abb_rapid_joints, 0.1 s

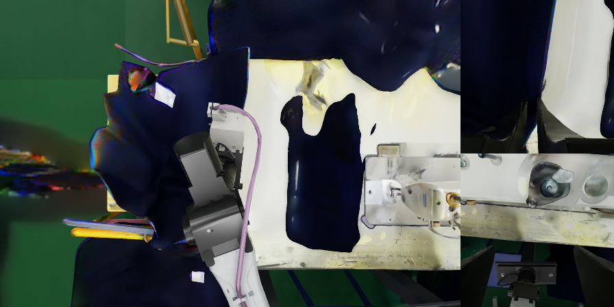R joints -11 86 109 -88 -6 -10, 274 -272 297, 44 2 -90, 0 -100 -2, 87. L joints 15 122 121 -64 15 23, 471 324 160, 45 -14 -88, -21 -98 5, 10. Camera 485 308 803, 0 1 -100, -9 -100 -1
T_ROB_R: MoveAbsJ [-11.4,86.1,109.4,-87.7,-5.9,-9.8], vmax, fine, tool0;
T_ROB_R: g_MoveTo 87.0;
T_ROB_L: MoveAbsJ [15.0,122.4,120.8,-63.9,15.0,23.1], vmax, fine, tool0;
T_ROB_L: g_MoveTo 9.8;

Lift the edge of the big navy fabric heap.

T_ROB_L: MoveAbsJ [15.4,120.6,120.8,-62.8,14.1,23.5], vmax, fine, tool0;
T_ROB_L: g_MoveTo 0.0;
